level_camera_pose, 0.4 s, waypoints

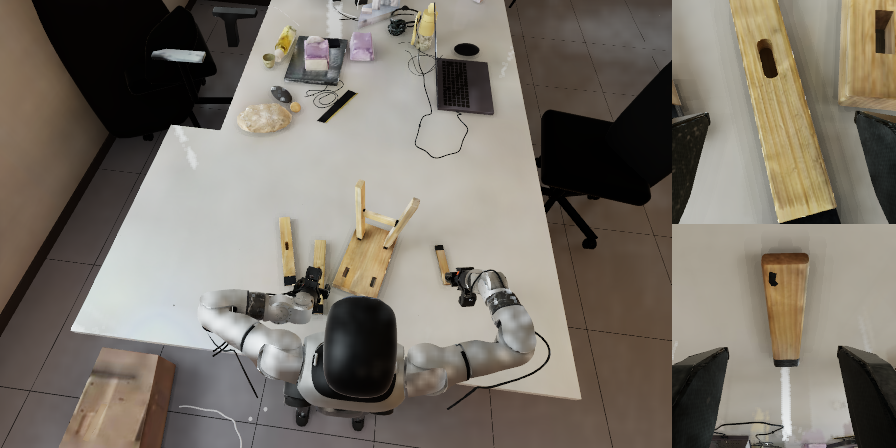R 366 988 426, -5 88 47, -100 -1 -8, 45. L -29 984 400, 18 71 68, 97 0 -25, 59. Camera 1057, 2 86 52, 100 -3 0
R591747356495588547400499492045 L493746350518571568597500475059

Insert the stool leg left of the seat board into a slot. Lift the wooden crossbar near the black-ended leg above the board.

R593747357498588547400501494045 L493746350518571568597500474060
